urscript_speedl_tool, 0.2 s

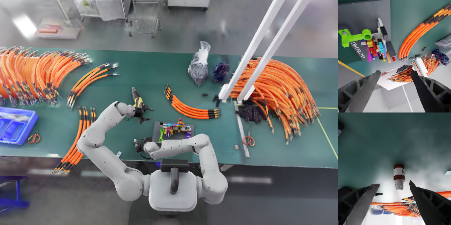R -214 1329 469, -52 70 49, -69 -1 -72, 58. L -107 1138 607, 76 63 18, 5 -33 94, 59. Camera 1395, 1 88 48, 100 -1 0

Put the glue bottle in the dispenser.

speedl(in_tool([0.012, 0.033, 0.024, -0.04, 0.01, -0.05]), a=5) # right
rq_move(73) # right
speedl(in_tool([0.000, 0.000, 0.000, 0.00, 0.00, 0.00]), a=5) # left
rq_move(73) # left
